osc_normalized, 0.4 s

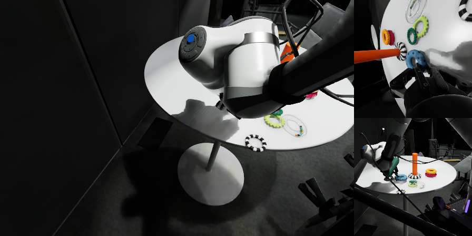R 588 147 36, 15 -68 -72, -14 70 -70, 28. Camera 265 536 423, 62 -29 -73, -42 -91 1

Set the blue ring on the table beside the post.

[0.002, -0.002, -0.043, 0.000, 0.003, 0.003, 0.77]
